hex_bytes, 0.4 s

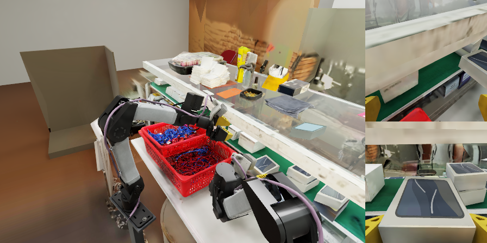R 265 513 555, 87 -3 49, 49 0 -87, 70. L 189 440 719, 95 28 -10, -10 -3 -99, 93. Camera 579, 0 49 87, 100 0 0

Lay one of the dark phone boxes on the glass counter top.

75669C99A7DF7F47E3B2B7FB7FC8038027FE7F400A
